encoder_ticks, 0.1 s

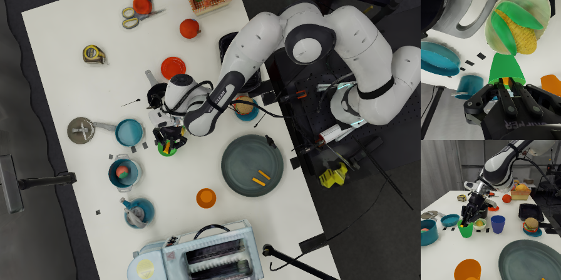R joints -54 61 47 -101 1 161 -81, 722 -67 70, 41 49 -76, -77 64 0, 20. Camera 586 53 1369, -3 -8 -100, -95 32 0
1436,2746,2581,904,2054,3881,1130,20

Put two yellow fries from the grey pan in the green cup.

1436,2746,2581,905,2054,3881,1132,0
